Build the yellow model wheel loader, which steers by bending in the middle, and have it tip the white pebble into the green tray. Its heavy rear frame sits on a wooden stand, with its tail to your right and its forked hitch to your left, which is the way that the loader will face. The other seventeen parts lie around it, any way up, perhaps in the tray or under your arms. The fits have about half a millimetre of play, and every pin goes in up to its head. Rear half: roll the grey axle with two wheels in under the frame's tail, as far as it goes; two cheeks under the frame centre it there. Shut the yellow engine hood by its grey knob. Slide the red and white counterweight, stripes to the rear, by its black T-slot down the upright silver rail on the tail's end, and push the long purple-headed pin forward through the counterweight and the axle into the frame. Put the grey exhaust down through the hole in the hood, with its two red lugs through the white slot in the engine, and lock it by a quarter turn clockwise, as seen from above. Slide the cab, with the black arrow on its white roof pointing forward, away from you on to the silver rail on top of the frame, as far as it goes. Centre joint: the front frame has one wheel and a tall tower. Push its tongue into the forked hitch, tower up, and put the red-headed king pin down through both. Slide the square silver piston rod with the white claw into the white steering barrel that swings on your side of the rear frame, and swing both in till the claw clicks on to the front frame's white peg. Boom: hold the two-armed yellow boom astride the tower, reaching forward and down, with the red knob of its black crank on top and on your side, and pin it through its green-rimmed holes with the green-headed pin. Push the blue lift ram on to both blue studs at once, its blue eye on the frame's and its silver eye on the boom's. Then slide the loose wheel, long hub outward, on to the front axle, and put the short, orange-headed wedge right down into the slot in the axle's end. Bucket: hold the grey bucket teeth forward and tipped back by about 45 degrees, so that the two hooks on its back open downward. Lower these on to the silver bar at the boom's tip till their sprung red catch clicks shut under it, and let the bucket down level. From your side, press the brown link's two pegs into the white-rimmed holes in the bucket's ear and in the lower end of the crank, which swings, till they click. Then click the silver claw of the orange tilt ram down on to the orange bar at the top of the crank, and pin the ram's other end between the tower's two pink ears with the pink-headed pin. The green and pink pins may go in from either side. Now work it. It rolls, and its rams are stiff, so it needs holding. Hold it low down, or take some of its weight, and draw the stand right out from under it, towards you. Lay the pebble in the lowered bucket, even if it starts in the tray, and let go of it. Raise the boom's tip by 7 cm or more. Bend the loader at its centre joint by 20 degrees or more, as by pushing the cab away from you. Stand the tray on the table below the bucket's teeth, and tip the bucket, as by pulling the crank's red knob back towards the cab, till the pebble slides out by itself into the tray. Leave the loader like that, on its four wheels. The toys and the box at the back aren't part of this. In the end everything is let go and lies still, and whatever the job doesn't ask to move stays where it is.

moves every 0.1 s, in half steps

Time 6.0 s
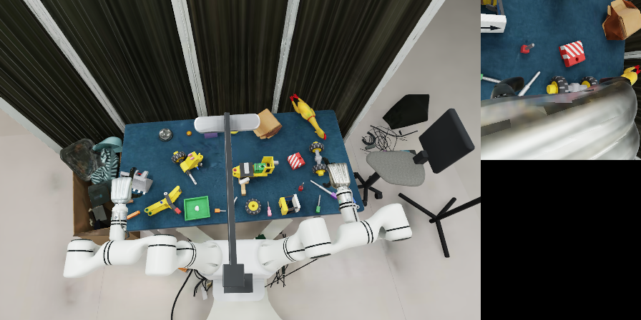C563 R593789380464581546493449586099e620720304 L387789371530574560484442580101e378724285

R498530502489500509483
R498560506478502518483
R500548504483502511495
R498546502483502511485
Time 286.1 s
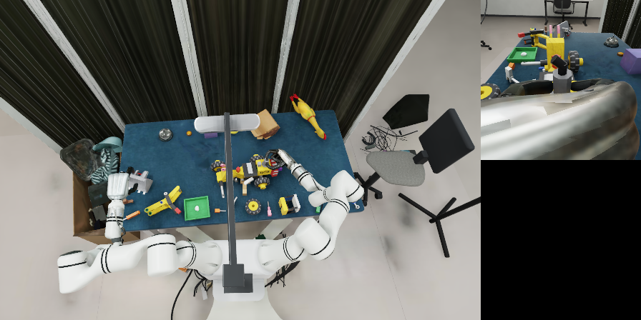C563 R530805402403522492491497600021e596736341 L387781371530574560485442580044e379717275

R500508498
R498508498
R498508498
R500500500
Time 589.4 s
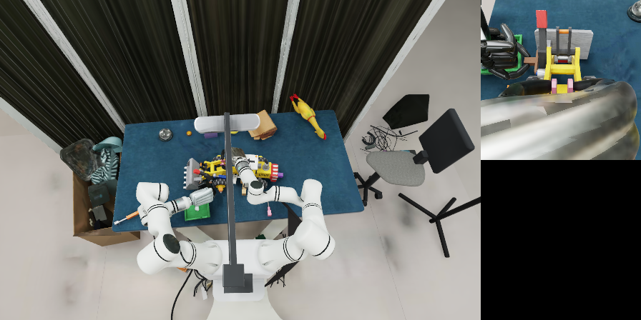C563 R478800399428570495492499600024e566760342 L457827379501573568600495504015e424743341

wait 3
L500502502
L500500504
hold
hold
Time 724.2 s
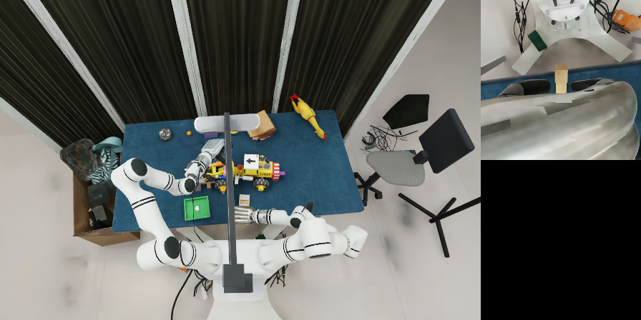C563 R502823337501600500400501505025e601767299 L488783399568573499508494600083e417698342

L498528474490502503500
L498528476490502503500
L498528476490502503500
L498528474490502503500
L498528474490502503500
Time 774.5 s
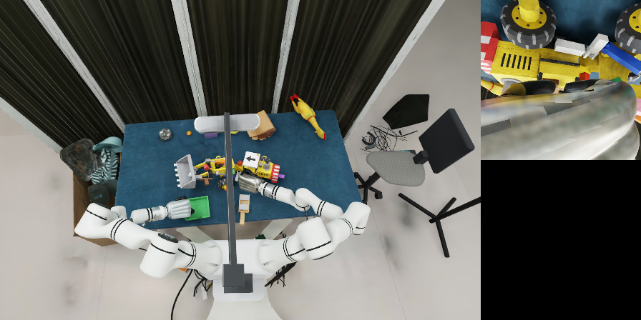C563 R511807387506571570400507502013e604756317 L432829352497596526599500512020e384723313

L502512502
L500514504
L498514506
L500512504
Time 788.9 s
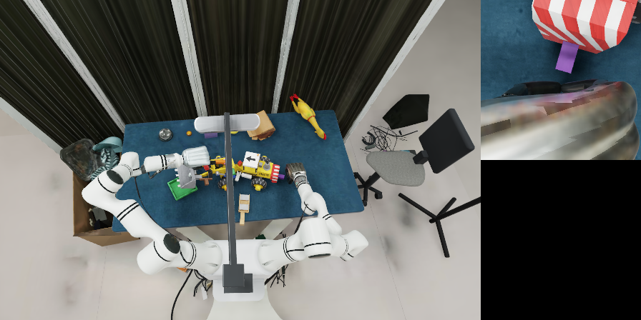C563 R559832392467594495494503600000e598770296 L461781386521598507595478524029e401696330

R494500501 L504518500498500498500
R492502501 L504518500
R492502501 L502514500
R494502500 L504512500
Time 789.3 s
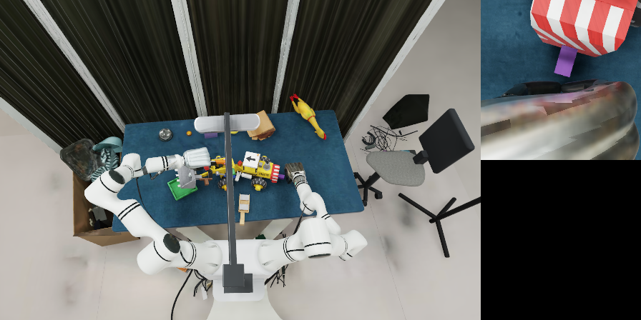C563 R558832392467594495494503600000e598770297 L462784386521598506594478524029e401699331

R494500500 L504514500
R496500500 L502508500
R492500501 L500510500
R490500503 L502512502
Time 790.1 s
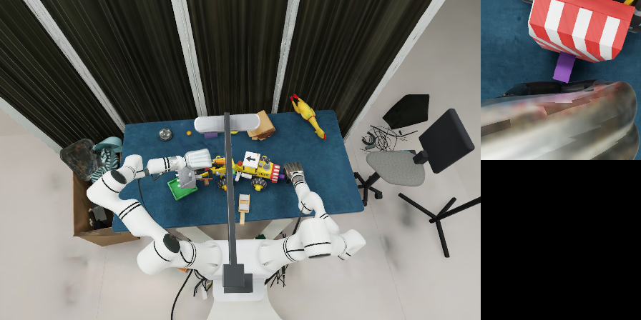C563 R556832393467594495494503600000e597771297 L463787386522597506594478524029e401701332

L500500500500500500467
L500500500500500500467
L500500500500502500491
L500500500500502500490
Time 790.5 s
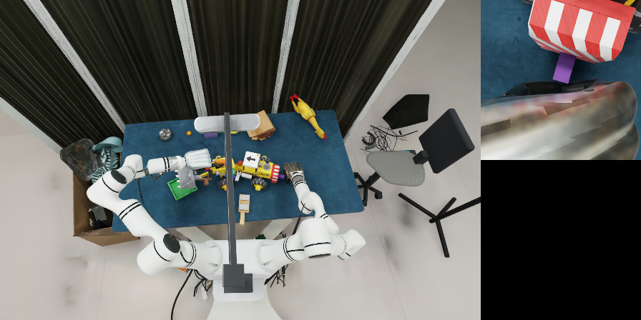C563 R556832392467594495494503600000e597771297 L462787386521597506594478524015e401701332

L500500498500500500490
L500498498
hold
hold
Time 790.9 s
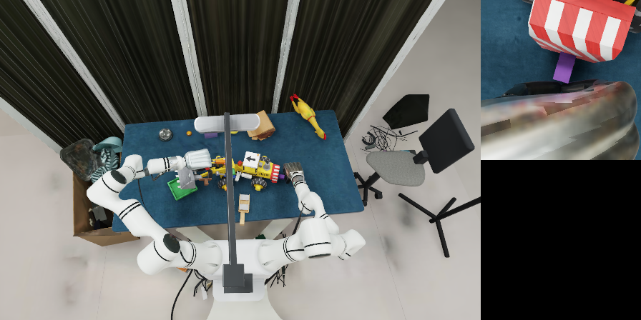C563 R556832392467594495494503600000e597771297 L462787386521598506594478524015e401701332

hold
L504500500500500506490
L506500500497500512490
L508500503495500514490
L506500502497502516490
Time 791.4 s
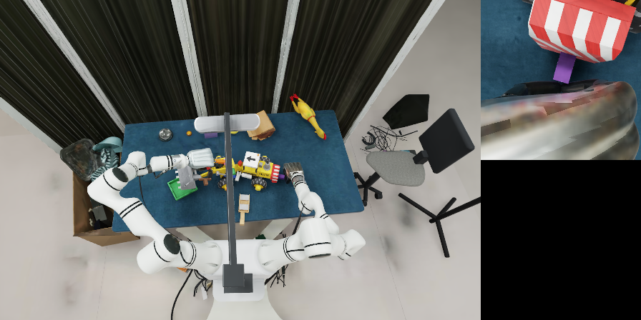C563 R556832392467594495494503600000e597771297 L464787387514599504596486525015e404696333

L506500500497502516490
L506500500497500516490
L506500500497500516490
L506500502497500516490
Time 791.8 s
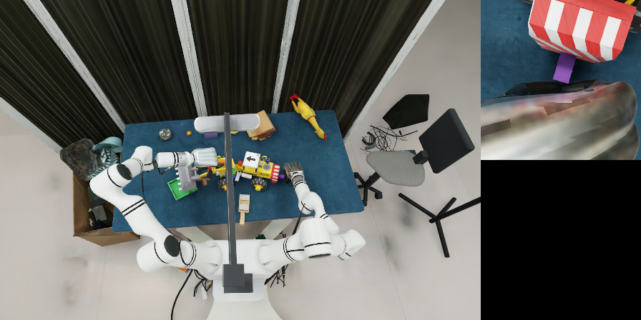C563 R556832392467594495494503600000e597771297 L465787387503600501597497525015e409691334

L506500502497500516490
L506500502497502516490
L506500502497502516490
L506500502497500516490
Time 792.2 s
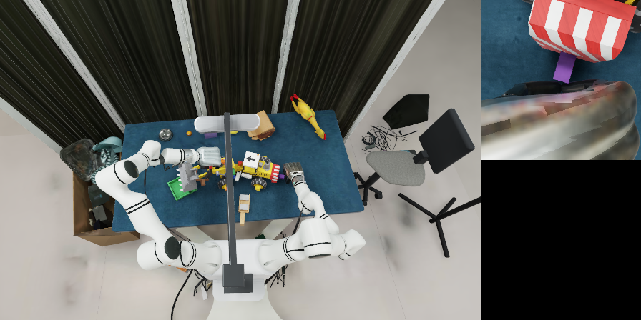C563 R556832392467594495494503600000e597771297 L466787387492600498597508525015e414686335

L504500502497500510490
L500500500
hold
hold
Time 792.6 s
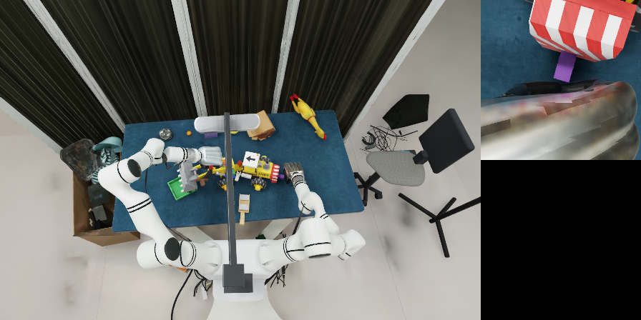C563 R556832392467594495494503600000e597771297 L467787387489599497596511525015e417685335

hold
L502500502500502504490
L502500502499502508490
L504500502499502510490
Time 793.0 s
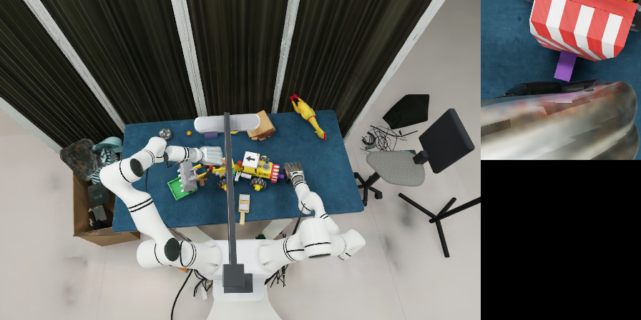C563 R556832392467594495494503600000e597771297 L467787387486599496596515524015e419684335

L504500502499500510490
L504502502499500510490
L504502502497500510490
L504502502497502510490
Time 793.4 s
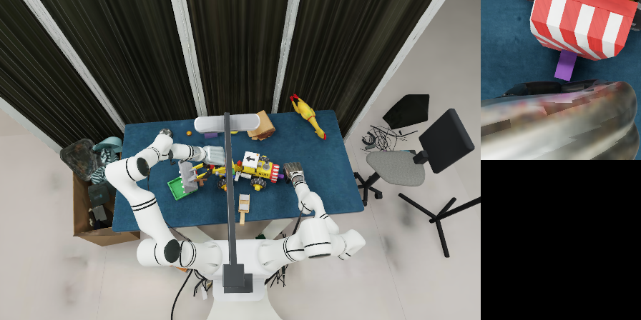C563 R556832392467594495494503600000e597771297 L468787388479598494595522524015e424682336

L504500502499502510490
L506500502499502510490
L506502502499500510490
L504502502499500510490
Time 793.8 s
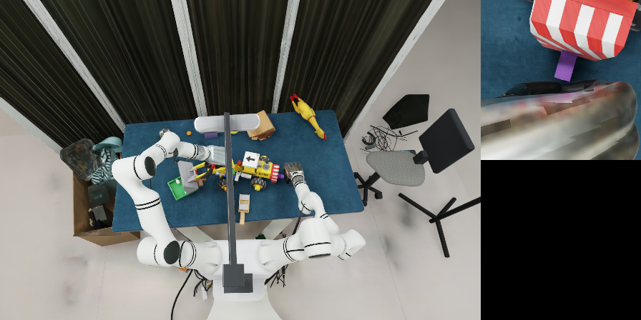C563 R556832392467594495494503600000e597771297 L469787388473596492593529524015e429680336

L504502502497502510490
L504502504497502510490
L504502502499502510490
L504500502499502510490
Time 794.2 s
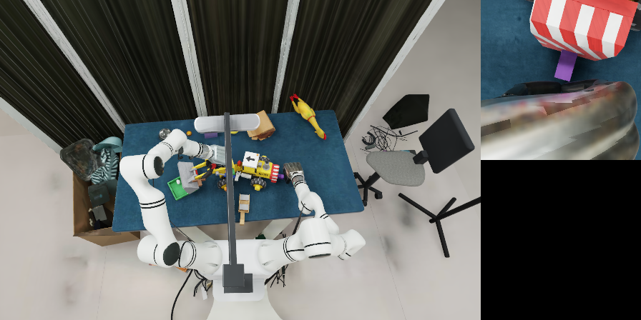C563 R556832392467594495494503600000e597771297 L469787388466594491591535523015e434679337

L504502502499500510490
L502502502500502506490
hold
hold
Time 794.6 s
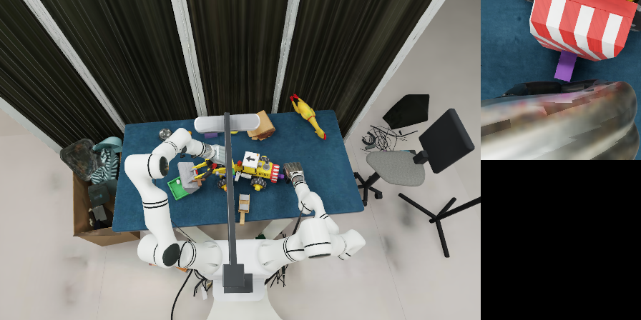C563 R556832392467594495494503600000e597771297 L470788388463592490590538522015e437679337

hold
hold
L500500502500500500520
L500500502500500500520
L500500502500500500511
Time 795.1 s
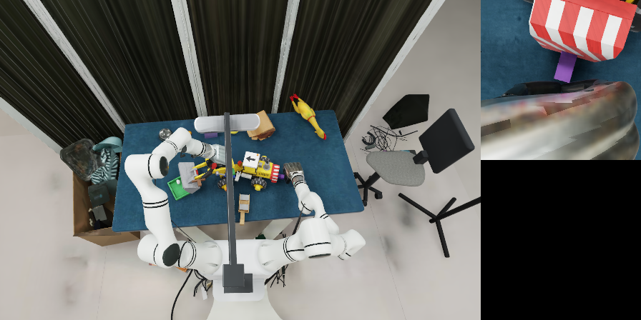C563 R556832392467594495494503600000e597771297 L470787389463592491590538522022e438679337

hold
hold
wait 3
L504486500
L510472503
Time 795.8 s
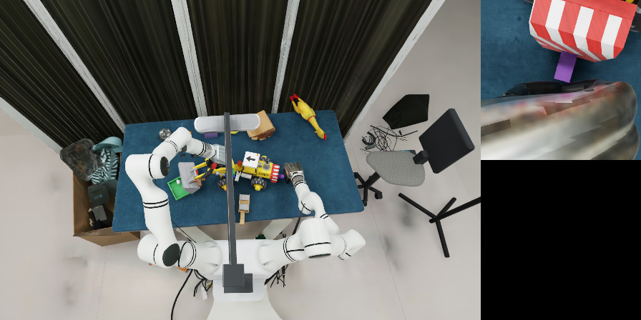C563 R556832392467594495494503600000e597771297 L470786388463592489590539522022e438679336

R512498497 L515458507
R525494494 L513456507
R533488493500502500514 L480462500504494496506
R529480492500502500507 L446468494507490493506
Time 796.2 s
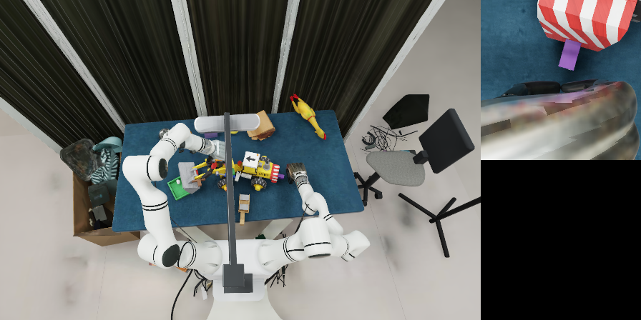C563 R560830391466594495494503600003e600768296 L469778388465593491590537524024e437674333

R525480494 L439476491507488493500
R525474494500500500508 L441478489507488491506
R527466492500500500509 L439480487505486490505
R527462492500502500505 L431482488505484490500
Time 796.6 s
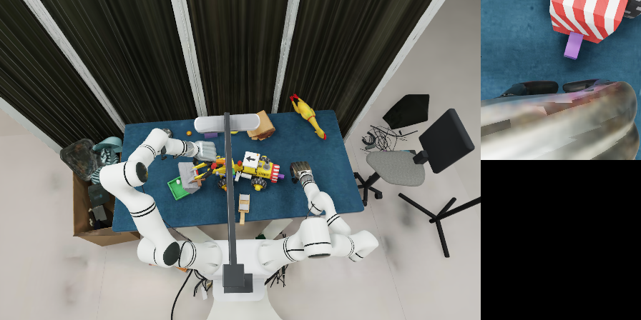C563 R564824390466594495494503600007e605763295 L455774386471595492589530533026e425671326

R519480494 L460490495504492494500
R517480493498500500512 L461490491502492494506
R521470492498500500512 L449484488505490490506
R527462492500502498507 L429482488507486491505
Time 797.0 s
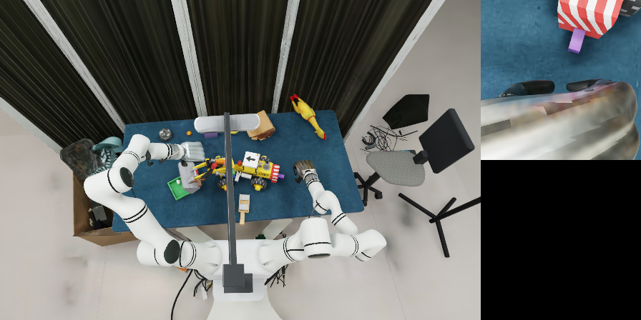C563 R567818388466594495494503600015e610757294 L444772384475597494588525540028e418670321

R519478494 L461488491502492494500
R519480494500502500512 L463488491503492492506
R521470492500500500512 L447484490505490490506
R525462494500500498507 L427484488507486491500e474498472
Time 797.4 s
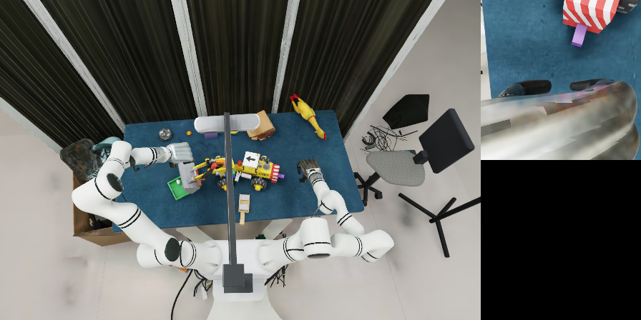C563 R571812387466594495494503600024e613752293 L434770382481598495587519546031e412669316

R514476495 L460488493504492494500
R519472494500502500512 L459494491505484490505
R527460488500502500512 L445494489511478483505
R525466494500500498507 L447500488507480487505
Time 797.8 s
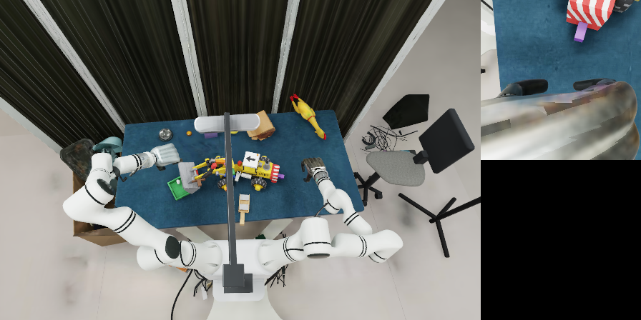C563 R575806385466594495495503600033e616745291 L423769380489599499582510556033e407670311

R510486497 L461502489509480485506
R502496500e498504496 L461506489514476479505
Re496508496 L453512486512468477505
L461514489512470477505
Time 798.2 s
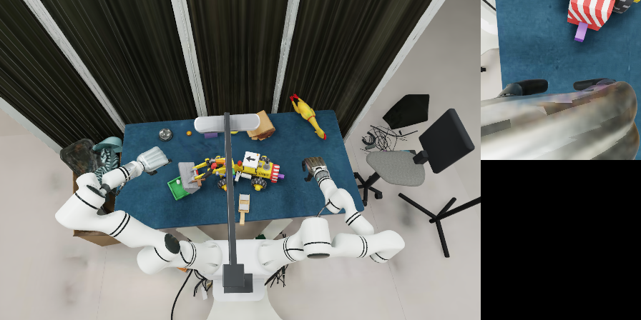C563 R575804385466594495494503600033e617744291 L415770378501600508571494570035e400674308

R504500498 L467514487514470475506
R504500498 L465516487514470475506
L465516487512470475506
L465516489514472477505
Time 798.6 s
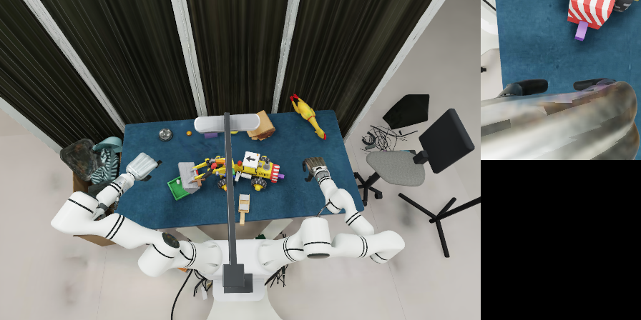C563 R575804385466594495494503600033e617744291 L407774375514597520553475581038e393682307

L469514491512474479506
L475512492509478483505
L478508494509482487500
L490506497505490490500
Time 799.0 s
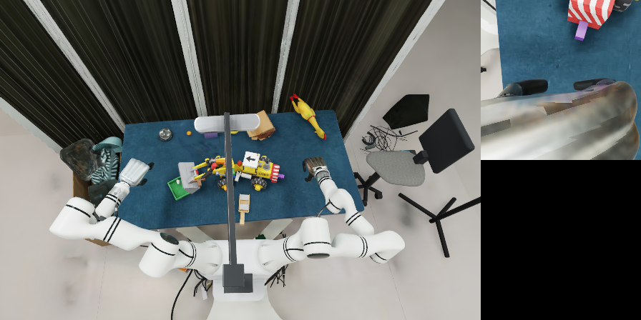C563 R575804385466594495494503600033e617744290 L402776373521593529538465586040e388690306

L492504499505492492505
L488502499507490493505
L484506497505488492505
L486504499505490492500
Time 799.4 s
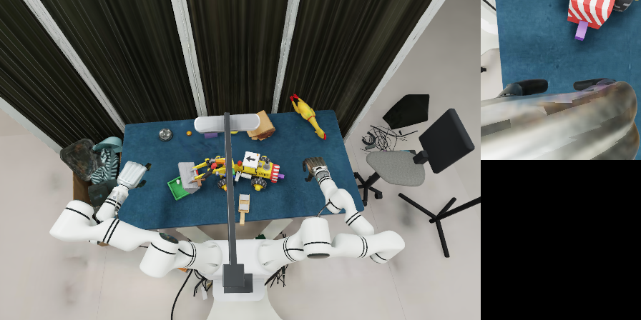C563 R575804385466594495494503600033e617744290 L400777373524591533530460587041e386694305

L486504499507490493500
L486504499506490495500
L494502500502494496500
hold
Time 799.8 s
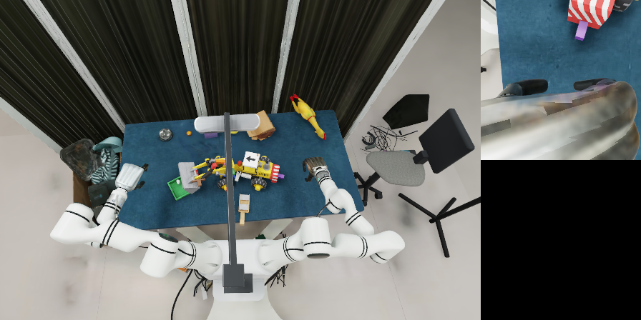C563 R575804385466594495494503600033e617744290 L398778372525589537525457587042e384697304

hold
hold
hold
hold
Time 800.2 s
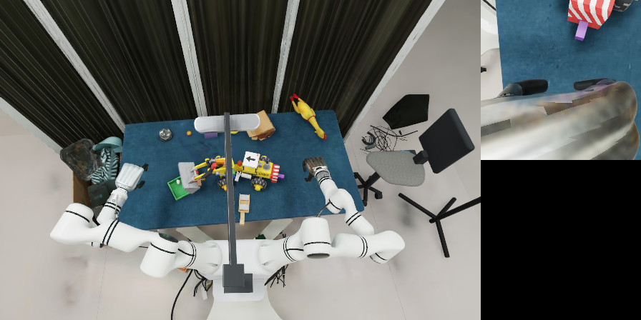C563 R575804385466594495494503600033e617744290 L398778373526589537524457587042e384697304

hold
hold
hold
hold
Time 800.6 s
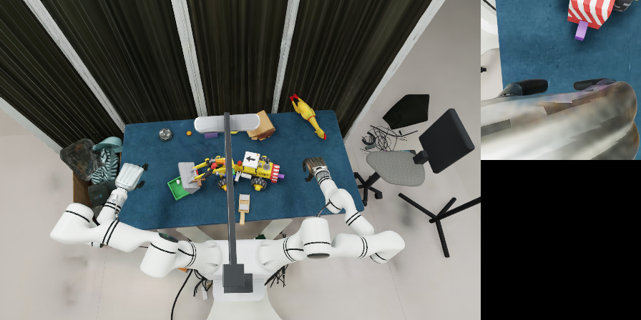C563 R575804385466594495494503600033e617744290 L398778373526589537524457587042e384697304

hold
hold
hold
hold
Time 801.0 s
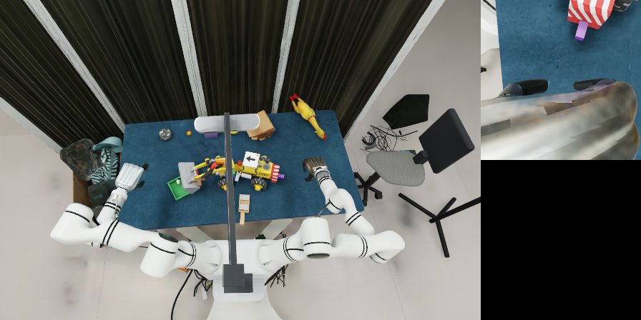C563 R575804385466594495494503600033e617744290 L398778373526589537524457587042e384697304

done
